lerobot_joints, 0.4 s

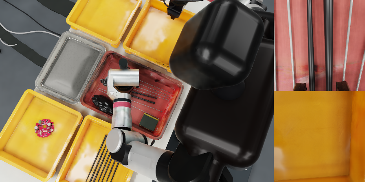R joints -12 -44 -20 -112 -45 108 -80, 252 -424 156, -1 -3 -100, -9 -100 3, 45. L joints -66 18 -61 -72 43 80 17, 319 1 30, 1 -1 -100, 14 -99 1, 29. Camera 166 204 1104, 9 -20 -97, -91 -42 0
{"right_j1.pos": -12.0, "right_j2.pos": -44.3, "right_j3.pos": -19.8, "right_j4.pos": -111.5, "right_j5.pos": -45.4, "right_j6.pos": 107.6, "right_j7.pos": -79.7, "right_grip.pos": 100, "left_j1.pos": -65.6, "left_j2.pos": 18.4, "left_j3.pos": -60.9, "left_j4.pos": -71.9, "left_j5.pos": 43.5, "left_j6.pos": 80.0, "left_j7.pos": 16.5, "left_grip.pos": 66}

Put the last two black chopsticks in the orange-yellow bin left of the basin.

{"right_j1.pos": -12.0, "right_j2.pos": -44.3, "right_j3.pos": -19.8, "right_j4.pos": -111.5, "right_j5.pos": -45.4, "right_j6.pos": 107.6, "right_j7.pos": -79.7, "right_grip.pos": 100, "left_j1.pos": -65.1, "left_j2.pos": 17.0, "left_j3.pos": -61.4, "left_j4.pos": -68.1, "left_j5.pos": 42.9, "left_j6.pos": 77.5, "left_j7.pos": 17.8, "left_grip.pos": 66}
